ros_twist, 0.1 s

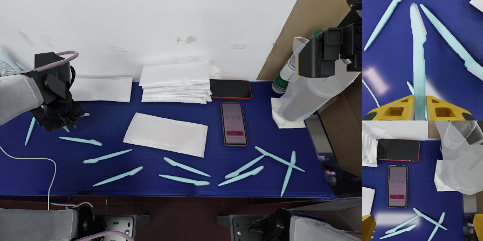R 283 -271 300, 47 1 -88, 2 -100 0, 94. L 289 369 67, 10 52 -85, 68 -66 -32, 9. Camera 52 -1 541, 45 1 -89, 0 -100 -1

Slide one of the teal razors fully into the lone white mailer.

right_twist: {linear: {x: 0.000, y: 0.000, z: 0.000}, angular: {x: 0.00, y: 0.00, z: 0.00}}
right_gripper: {position: 0.094}
left_twist: {linear: {x: -0.001, y: -0.005, z: 0.002}, angular: {x: 0.25, y: 1.09, z: -1.78}}
left_gripper: {position: 0.000}
